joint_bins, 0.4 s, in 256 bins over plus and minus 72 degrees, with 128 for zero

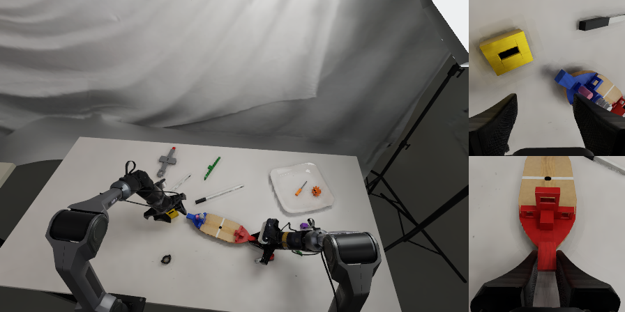R joints 8 111 -34 -83 -46 23, 277 -103 28, 20 74 -64, 97 -26 0, 18. L joints -2 109 -64 -33 56 -4, 326 190 66, -2 -45 -89, 35 -84 42, 61. Camera -70 -37 919, 64 3 -77, 9 -100 3

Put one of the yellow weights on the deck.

128 128 128 128 128 128 11 127 127 128 135 126 149 156
